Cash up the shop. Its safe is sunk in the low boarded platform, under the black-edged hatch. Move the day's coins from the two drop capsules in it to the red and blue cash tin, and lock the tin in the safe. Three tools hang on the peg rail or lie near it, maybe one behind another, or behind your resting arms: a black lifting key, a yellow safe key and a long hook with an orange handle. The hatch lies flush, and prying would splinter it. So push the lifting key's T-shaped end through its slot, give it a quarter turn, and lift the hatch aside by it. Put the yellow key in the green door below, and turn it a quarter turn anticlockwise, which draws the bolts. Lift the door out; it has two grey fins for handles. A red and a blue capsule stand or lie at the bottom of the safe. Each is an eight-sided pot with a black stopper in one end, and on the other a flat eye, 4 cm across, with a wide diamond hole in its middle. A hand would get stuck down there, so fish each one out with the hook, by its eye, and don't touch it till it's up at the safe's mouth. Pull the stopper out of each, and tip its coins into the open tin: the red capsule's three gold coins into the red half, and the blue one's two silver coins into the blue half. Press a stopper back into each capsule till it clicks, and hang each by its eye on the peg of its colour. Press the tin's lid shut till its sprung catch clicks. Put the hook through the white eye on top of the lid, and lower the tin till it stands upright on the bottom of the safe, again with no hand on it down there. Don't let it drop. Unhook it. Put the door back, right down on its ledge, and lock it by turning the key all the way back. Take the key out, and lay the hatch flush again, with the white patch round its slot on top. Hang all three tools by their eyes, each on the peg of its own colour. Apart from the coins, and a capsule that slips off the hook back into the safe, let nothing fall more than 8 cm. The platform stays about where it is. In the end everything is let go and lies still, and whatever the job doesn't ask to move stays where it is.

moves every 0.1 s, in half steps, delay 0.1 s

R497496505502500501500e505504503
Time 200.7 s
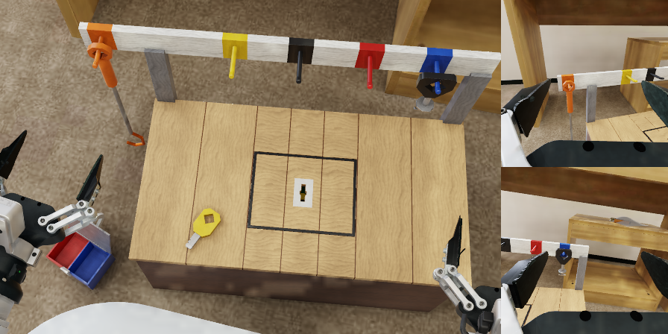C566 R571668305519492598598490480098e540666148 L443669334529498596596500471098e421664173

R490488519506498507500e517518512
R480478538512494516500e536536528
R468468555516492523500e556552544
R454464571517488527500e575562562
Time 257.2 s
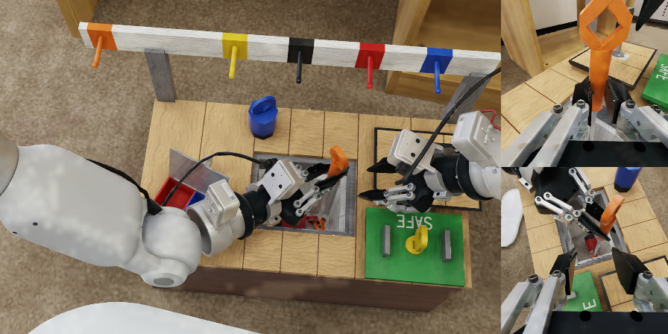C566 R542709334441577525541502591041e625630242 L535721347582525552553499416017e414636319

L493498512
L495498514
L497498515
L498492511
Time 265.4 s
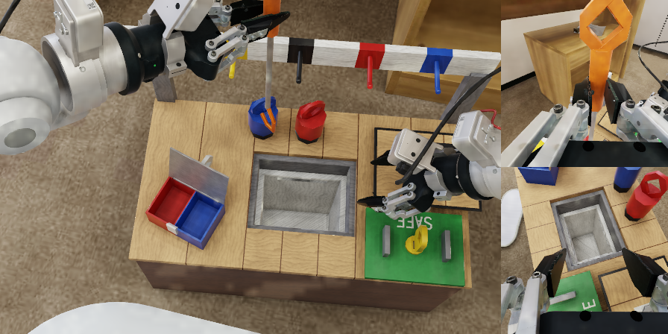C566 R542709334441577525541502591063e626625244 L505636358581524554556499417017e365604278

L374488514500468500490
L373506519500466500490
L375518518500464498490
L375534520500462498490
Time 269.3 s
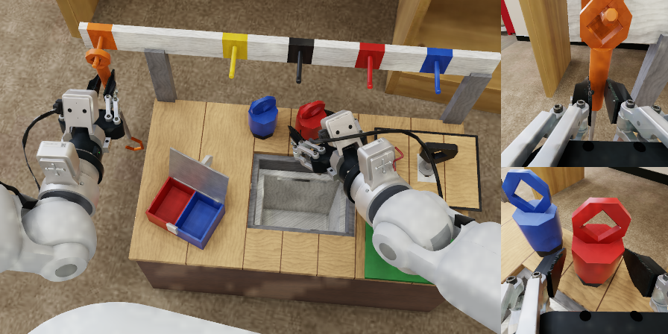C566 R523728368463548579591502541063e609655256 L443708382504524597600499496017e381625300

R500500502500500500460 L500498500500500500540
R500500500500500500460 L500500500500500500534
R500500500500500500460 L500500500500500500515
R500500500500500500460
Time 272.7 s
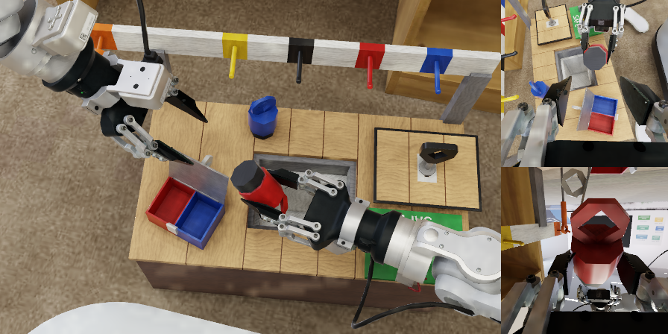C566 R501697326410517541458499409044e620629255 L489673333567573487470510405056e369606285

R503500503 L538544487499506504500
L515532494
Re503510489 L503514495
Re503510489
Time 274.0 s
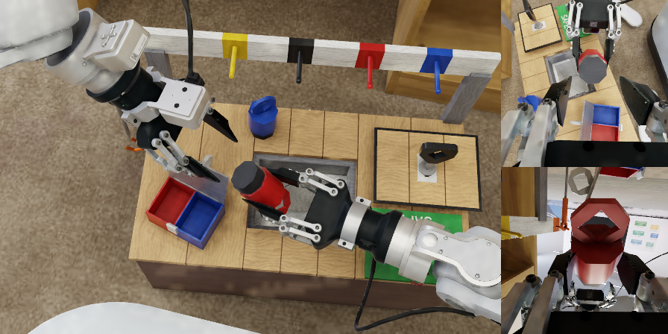C566 R502697327411516542459506409044e621632252 L496680330564575483464510407056e375604294

L524536488
L519528487
L519522493
L518524491
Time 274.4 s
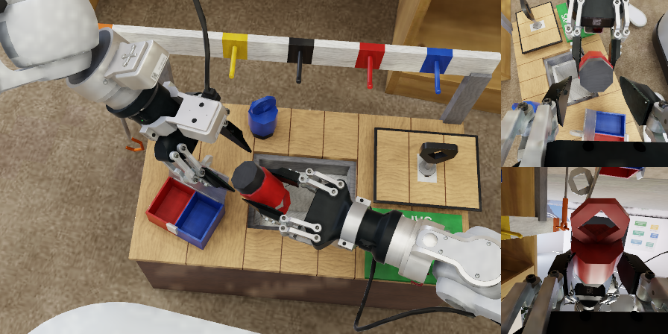C566 R502697327411516542459506409044e621632252 L500687329565575484464511407056e378606297

L509514494
L501504498
hold
hold
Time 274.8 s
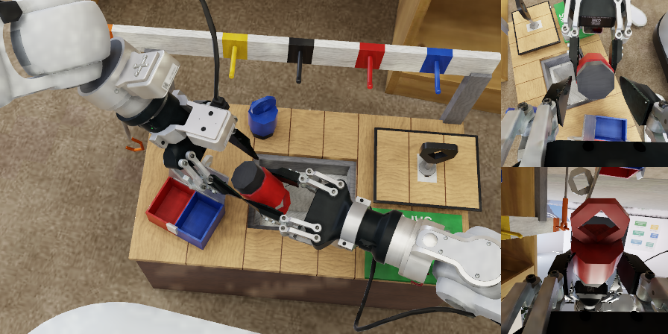C566 R502697327411516542459506409044e621632252 L502689328564575483464510407056e379606299

L500500500500500498460
L500500500500500498460
L498500500500500500460
L500498500500500500461
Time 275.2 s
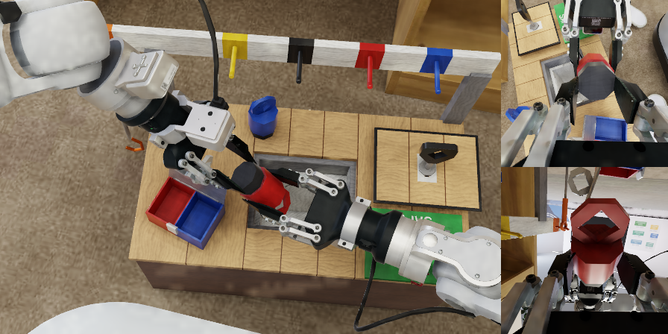C566 R502698327411516542459506409044e621632252 L502689328565574483464511407040e379606299

L500498500500500500461
L500500500500500500461
L495494503
L491488504
L482474509
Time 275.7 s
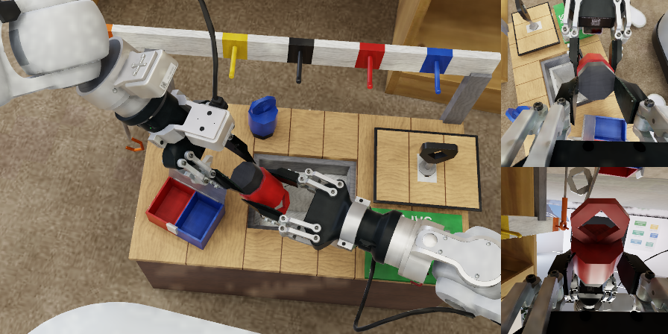C566 R501697327410516541459506409044e621633252 L502688328565574483463510407040e378606298

R504506501e503518481 L472466513
R475516498482514511490e496542484 L455442519
R436514493464528523490 L446424522
R391520469451532535490 L466448521
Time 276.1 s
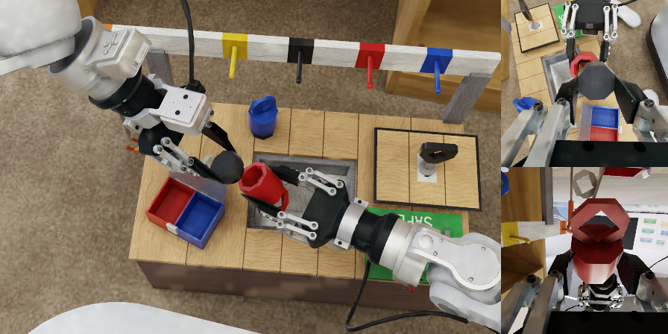C566 R500699328414516548451497413044e620638250 L494680329564575482463509408040e375604294

R374518465444536540490 L492482510
R367522461441536543490e426628510
R365518461443536543490e409642498
R397518474440532550490
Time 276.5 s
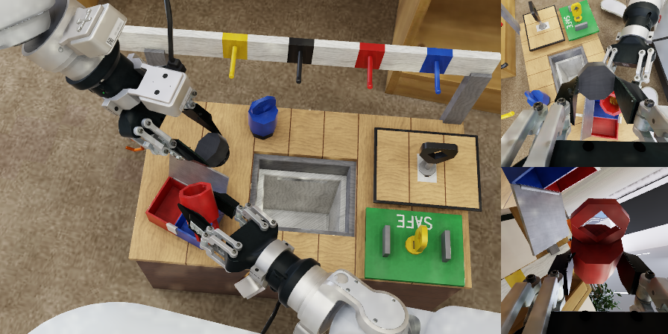C566 R478705324427517566435451441044e609656253 L491676332565574483464511407040e373604291

R426514483441524560490
R466520502441520562490e459578434
R483524508441516564490e470568419
R499520515447518560490
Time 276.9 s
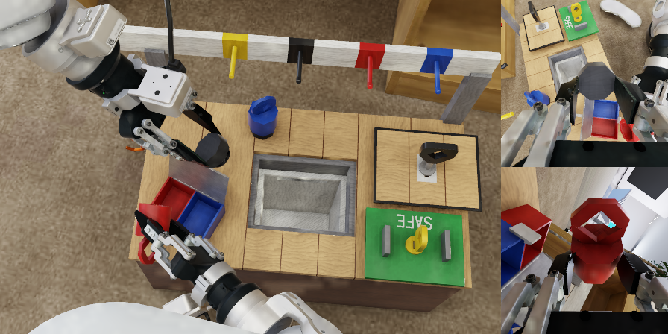C566 R465710321430519569459410483044e597675247 L491676332565574483464510407040e373604291

R502516516453516553490
R502508516460512547490
R505502519465510542490
R504500517468510537490
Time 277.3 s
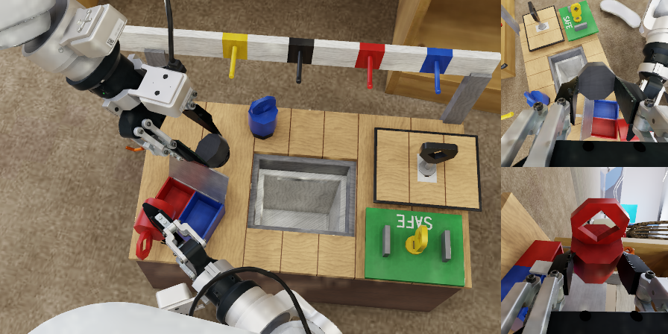C566 R465714323430518570494402520044e594682236 L491676332565574483464510407040e373604291

R504496516471510534490
R503494512475510533490
R505494511477510530490
R504496509474508529490
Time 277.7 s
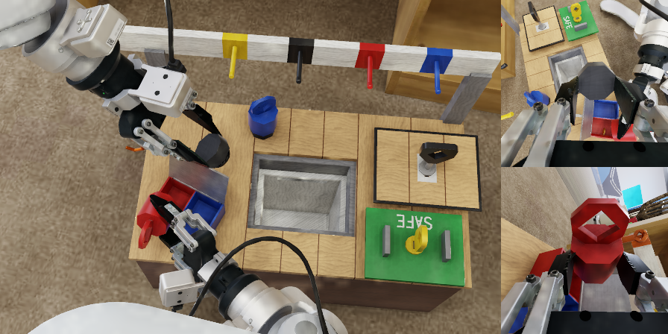C566 R466715325431517570518410540044e591685231 L491676332565574483464510407040e373604291

R503494512475508531490
R505494513477508530490
R505496513476508529490
R506496515475510531490
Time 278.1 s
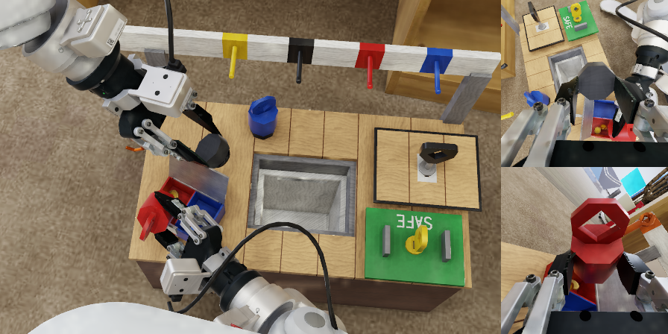C566 R466716327431517570538426555044e588687227 L491676332565574483464510407040e373604291

R505494513475510531490
R505498513473510531490
R504496516473510533490
R504498516473510533490
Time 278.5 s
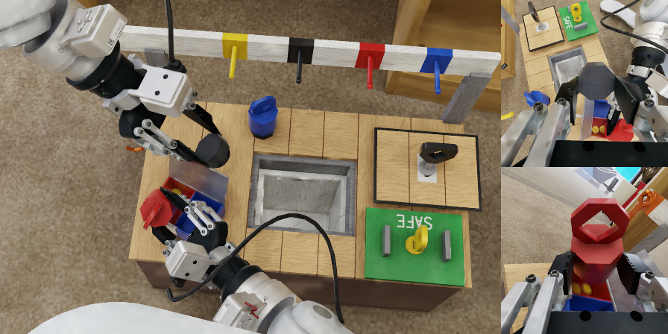C566 R467716329431516571555449566044e585690223 L491676332565574483464510407040e373604291

R504498516471510534490
R506498517471510532490e485508489
R506496517473510531490e485508491
R505496513486506518490
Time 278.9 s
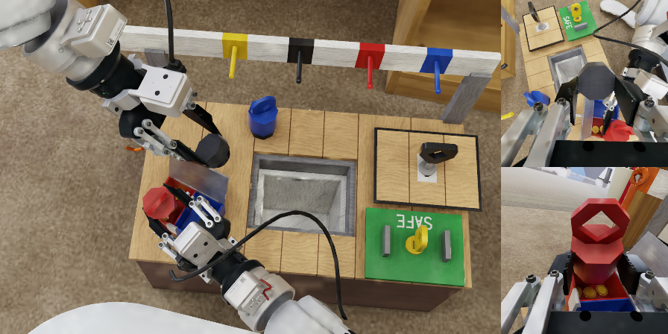C566 R466717331431516571568479570044e582691221 L491676332565574483464510407040e373604291

R506496507498504507490
R504486499520498483490
R502478491540492461490
R500466484556486443490
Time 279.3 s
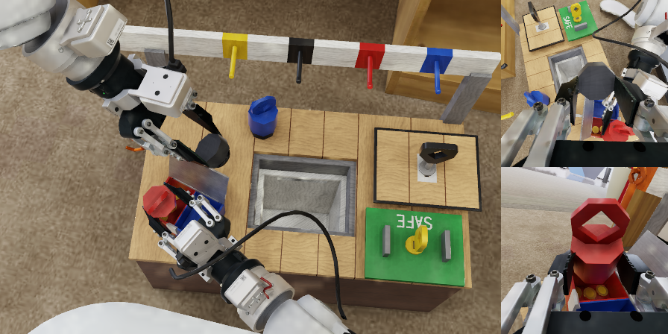C566 R466717330432516571566472570044e582691222 L491676332565574483464510407040e373604291

R500460482566484434490
R495456479568482434490
R494456477568482432490
R495460479568482432490e541456568
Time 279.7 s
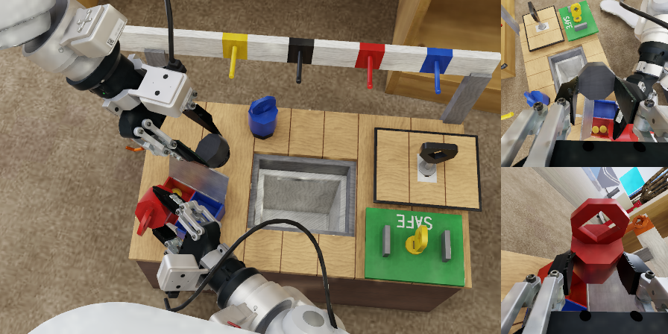C566 R466711326432517571530418549044e590685230 L491676332565574483464510407040e373604291

R495462481566482432490e538452573
R498470484568480432490
R499470488568480432490
R504478491565482430490
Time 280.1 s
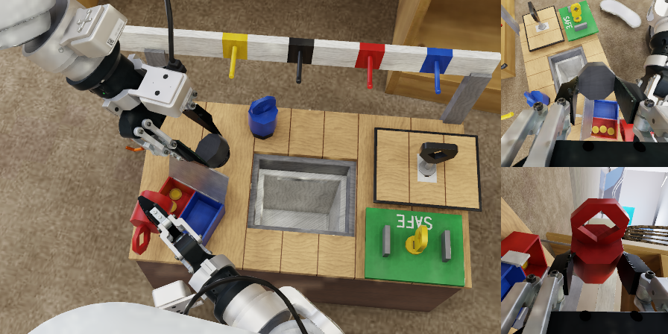C566 R465706322432518571477403503044e597676244 L491675332565574483464510407040e373604291

R502476489566480432490e513468538
R526476496567474438490e535458510
R554480503565470445490
R593482516564466451490
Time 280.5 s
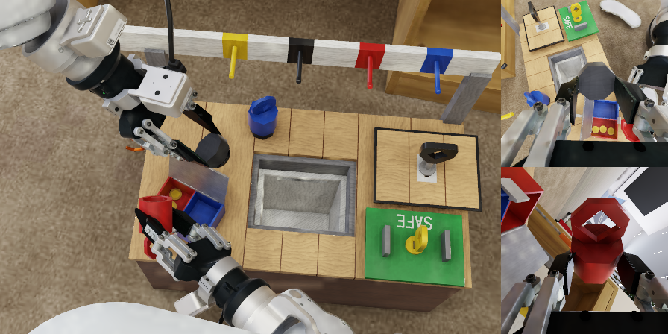C566 R468702320428517568441434453044e603666251 L491675332565574483464510407040e373604291

R610482522562460458490
R623490532558462459490
R621492532554464460490
R599488527546470468490e536446469
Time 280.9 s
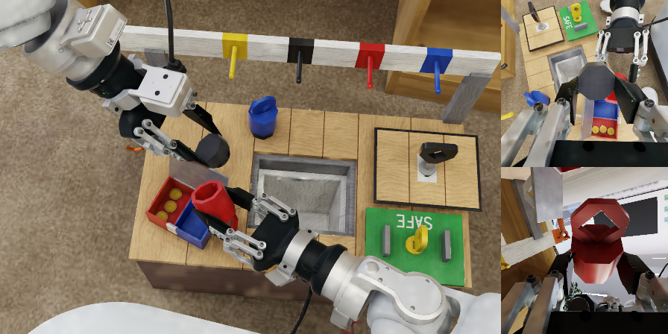C566 R489699323415513550448481417044e617648248 L491675332565574483464510407040e373604291

R583492527535478475490e522468474
R543494516519490487490
R518496514507500496490
R498496500
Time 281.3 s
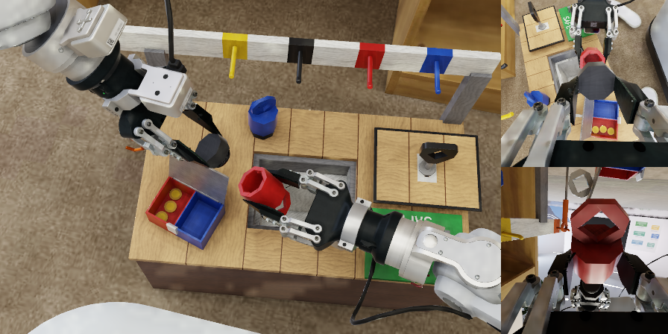C566 R502698327411516542458506409044e622641244 L491675332565574483464510407040e373604291

hold
hold
L514518497
L529534491
L529540485
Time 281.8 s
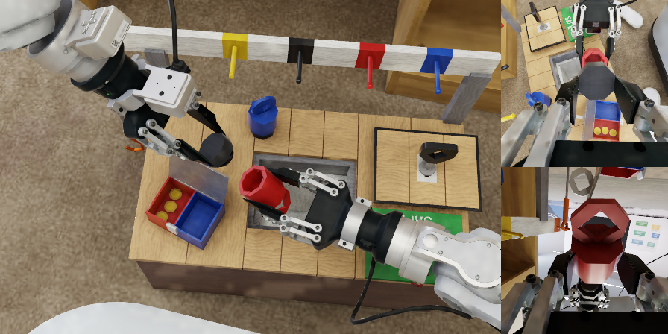C566 R502698327411516542458506409044e622641244 L493677332565574484464511407040e374604292

L521534487
L517530492
L517526492
L509516494
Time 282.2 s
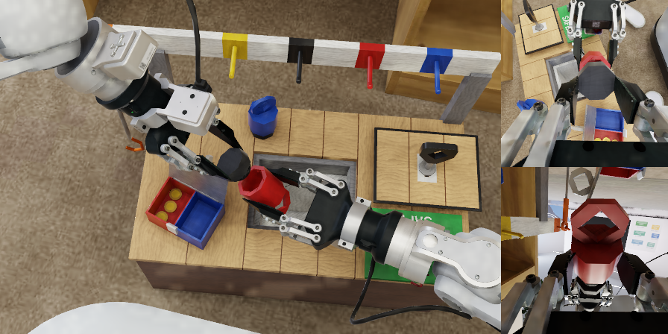C566 R502698327411516542458506409044e622641244 L498683330565574483464511407040e376604295

L501508496
L498504500
L498504500
L498504500
L498504500
hold
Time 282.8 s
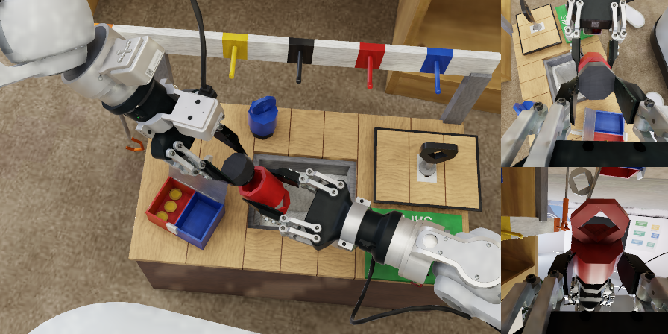C566 R502698327411516542458506409044e622641244 L499684329565574483464511407040e377605296

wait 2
L504504499
L506508499
L507510496
L507510496
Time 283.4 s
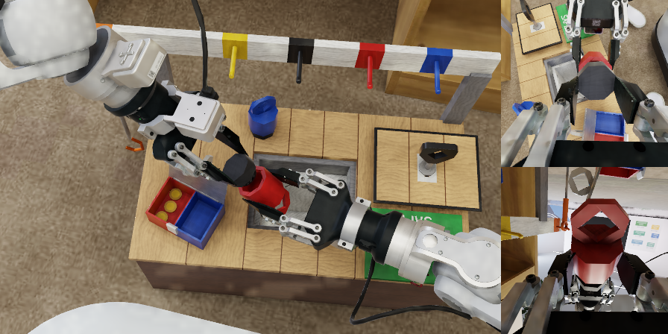C566 R502698327411516542458506409044e622641244 L499686329565574483464511407040e377605297

L507510496
L509510496
L511512495
L511514495
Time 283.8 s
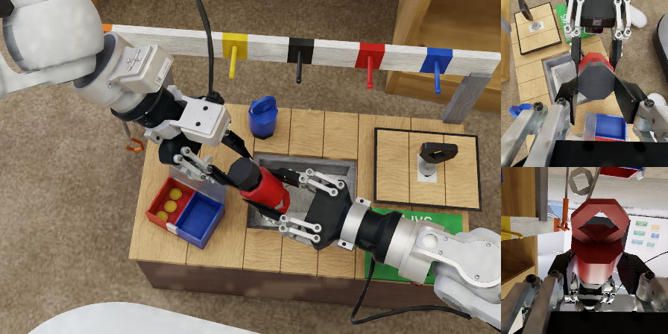C566 R502698327411516542458506409044e622641244 L501688329565574483464511407040e378605298

L509512496
L509512496
L506506499
R498496499 L503504497
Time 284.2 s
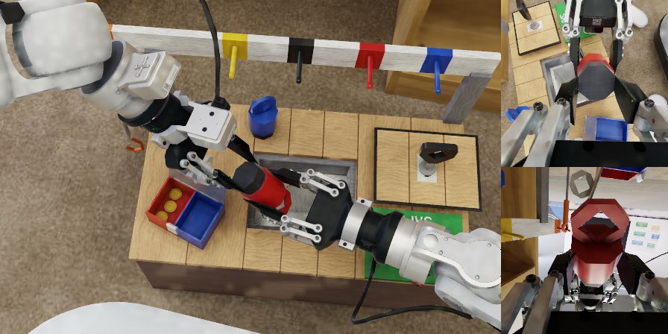C566 R502698327411517542458506409044e622641244 L502690328565574483464511407040e380606299

R496494499 L503502497
R496494499 L503502497
R496494499
R496494499
R496494499
R496494499
R496494499 L503500497500500500518
R496494499 L503500497500500500518
R496494499 L501500498500500500515
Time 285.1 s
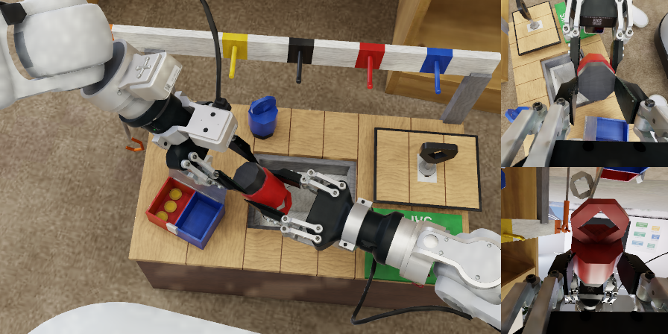C566 R502698327411516542458506409044e622641244 L503690328565574483464511407046e380606300

hold
hold
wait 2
L477472508
L456444513
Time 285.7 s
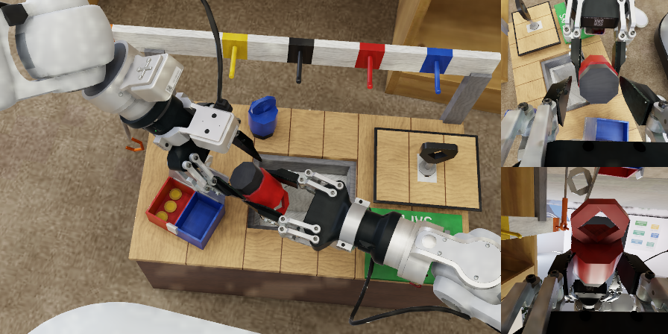C566 R502698326411516542458506409044e622641244 L502689328565574483464510407056e379605299

L437414528
L430400532
R512498505474508511490 L457434527
R521496509450514523490 L489478515
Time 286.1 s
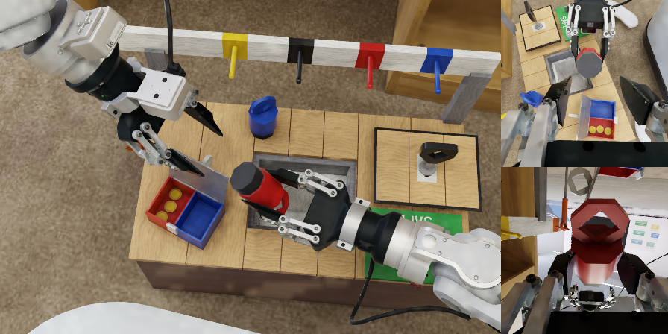C566 R502698327411516543457501410044e622641243 L490674331565574483464510407056e373603290

R527492510434518533490e509500471
R530492513421524538490e509500469
R531492511417524539490
R531490507419522538490
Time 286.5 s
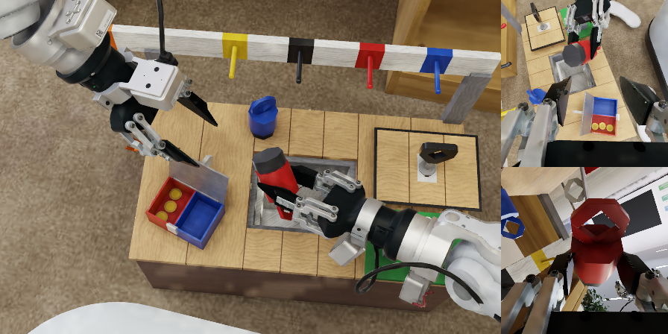C566 R508697330414519547451446432044e623640239 L489673332565574483464510407056e372603289

R531490511419524538490
R532492513419526538490
R529490516422528542490
R527490518426532543490
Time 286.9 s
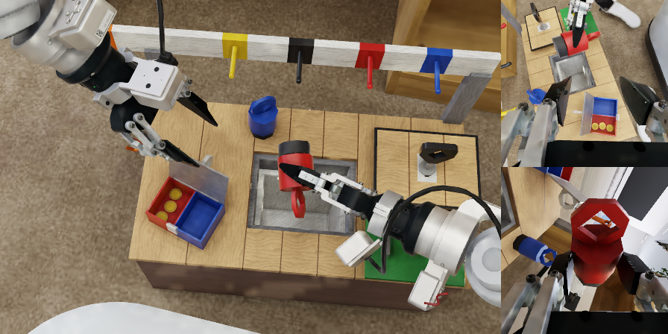C566 R515695333417524550466407488044e625638235 L489673332565574483464510407056e372603289

R525494517428534544490
R522498513427536545490
R520498514428538544490
R520494516428538544490
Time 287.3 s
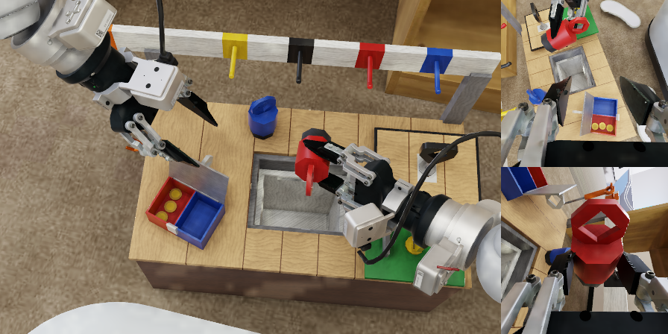C566 R520694338424527559504411545044e626637232 L489673332565574483464510407056e372603289

R520498514428536544490
R520494516430536544490
R522494523438542542490
R522496530446548540490
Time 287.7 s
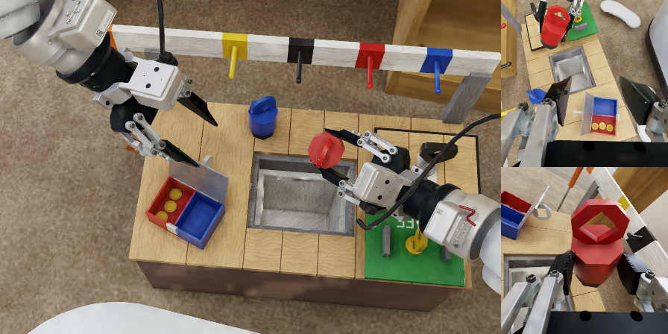C566 R525694342431535564546454576044e626636231 L489673332565574483464510407056e372603289

R518504533462554532490
R515510535476558520490
R506514532482558519490
R502512533482558519490
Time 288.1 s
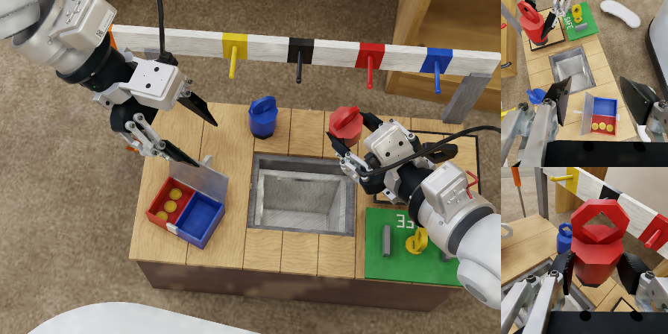C566 R532695350455541579582484555044e624641233 L489673332565574483464510407056e372603289

R504514534482558519490
R505512536484558520490
R516524533489552515490
R526534531496546507490
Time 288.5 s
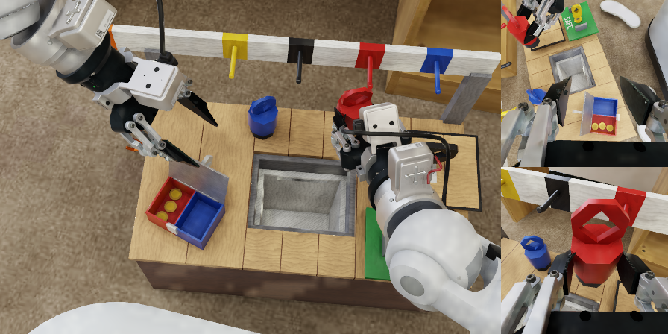C566 R536698358487547587599500514044e616654241 L489673332565574483464510407056e372603289

R530538523497538503490
R529534518498530500490
R515518511500514502490
R499510502
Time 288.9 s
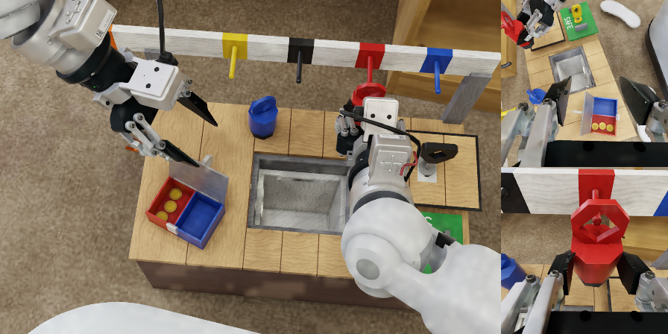C566 R542704362508548587599502489044e608663247 L489673332565574483464510407056e372603289

hold
hold
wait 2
R501502514
R505502530498500499490
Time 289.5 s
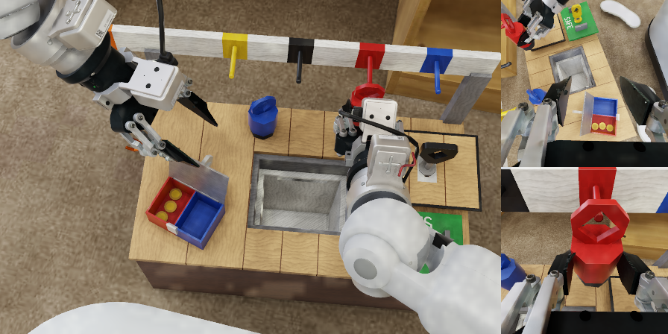C566 R542705362508548587599503489044e607664247 L489673332565574483464510407056e372603289

R503502538
R501500539
R499508523
R498514509
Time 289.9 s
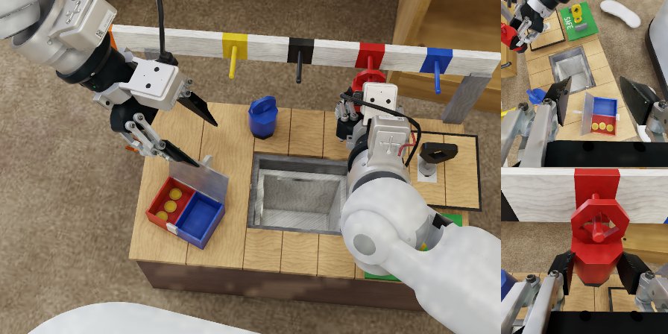C566 R543706368509549587599502489044e606664250 L489673332565574483464510407056e372603289

R497508503
R496506499
R496502499
R496502499
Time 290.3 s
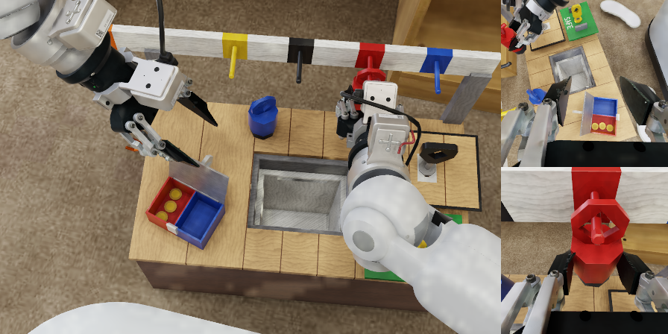C566 R543707369509549587599502489044e605664251 L489673332565574483464510407056e372603289

R496502499
hold
hold
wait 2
R500500500500500500521
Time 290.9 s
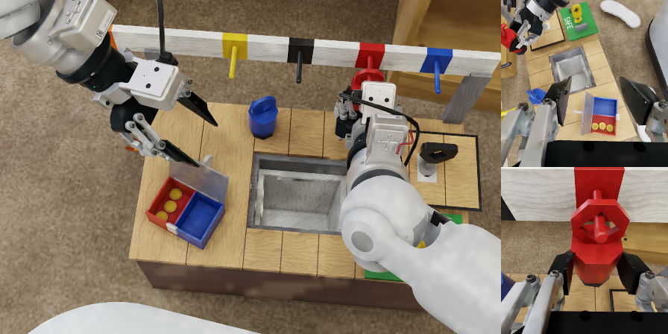C566 R543708369509549587599502489044e605665251 L489673332565574483464510407056e372603289

R500500500500500500521
R500500500500500500518
R500500500500500500506
hold
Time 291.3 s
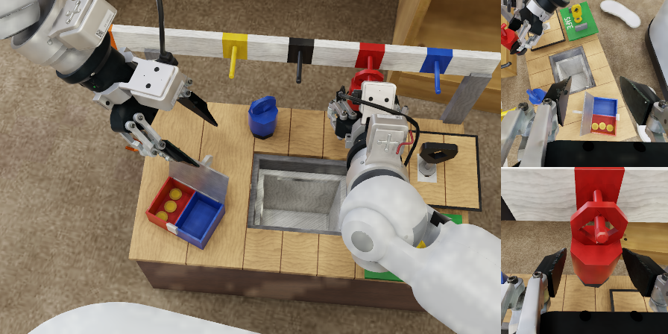C566 R542708369509549587599502489063e605664251 L489673332565574483464510407056e372603289

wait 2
R499488480
R496476460
R494464440
R493458430
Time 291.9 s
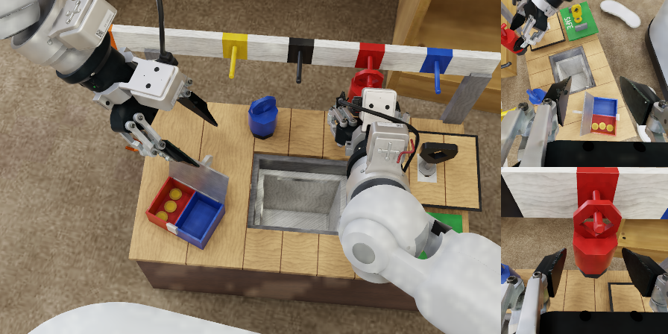C566 R542705364509549587599502489063e607664249 L489673332565574483464510407056e372603289

R464490455500486500500
R438524484502472501500
R422554494500462500500
R417568496500458498500
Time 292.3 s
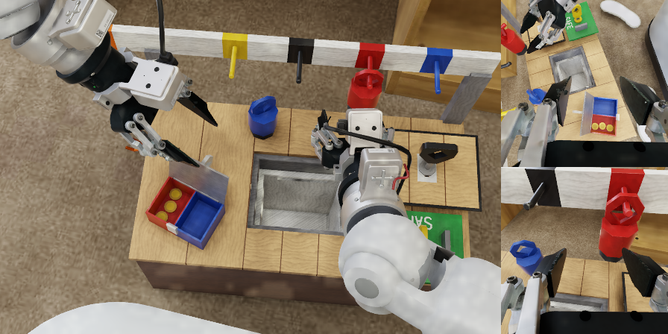C566 R532704357496548588600503503063e609663245 L489673332565574483464510407056e372603289

R418566500500460498500
R420560501500462498500
R435546504500468498500
R450538504500474500500
